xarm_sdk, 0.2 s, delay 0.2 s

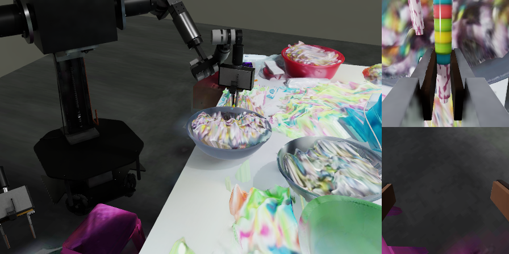R 701 -462 -58, 74 1 -67, 0 -100 -2, 74. L 625 473 148, 0 0 -100, -82 -57 0, 9. Base. Camera 1752 -475 917, -72 46 -52, 54 84 0
right.set_servo_cartesian([701.1, -461.9, -58.2, -178.5, -47.6, -1.3])
right.set_gripper_position(850)
left.set_servo_cartesian([625.0, 473.4, 148.4, -179.9, 0.0, -55.4])
left.set_gripper_position(101)
base.move(0.0, 0.0, 0.0)

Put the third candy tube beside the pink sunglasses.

right.set_servo_cartesian([701.0, -462.1, -58.1, -178.5, -47.6, -1.3])
left.set_servo_cartesian([631.8, 541.4, 150.3, -178.8, -2.1, -40.1])
left.set_gripper_position(0)
